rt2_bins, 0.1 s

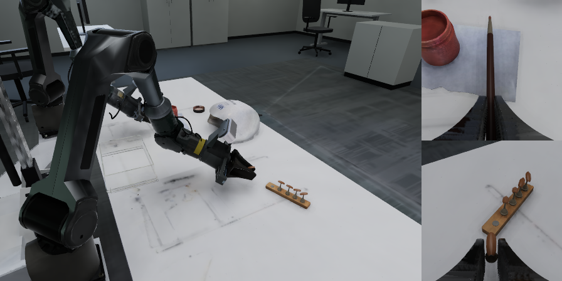R 409 -222 46, 72 -53 -45, -60 -80 -1, 10. L 291 194 49, 73 -5 -68, -6 -100 1, 6. Camera 58 -661 458, 42 76 -50, 88 -48 0

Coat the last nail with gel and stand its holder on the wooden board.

0 128 128 128 128 128 128 244 127 130 126 128 126 130 255
